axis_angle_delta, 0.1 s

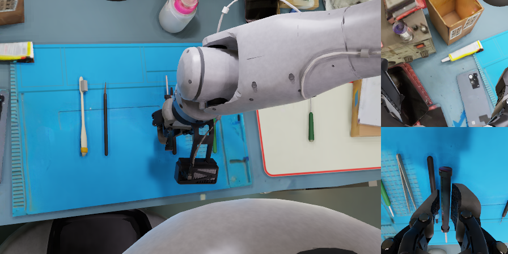R 263 -53 49, -17 0 -98, 3 100 0, 14. L 356 336 219, 78 -24 -58, -29 -96 -1, 121. Camera 141 191 852, 15 -33 -93, -6 -94 33

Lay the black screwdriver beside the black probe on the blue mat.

right position: -0.1 1.8 -1.1; rotation: 0.32 0.01 0.95 1.1; gripper: 0.8
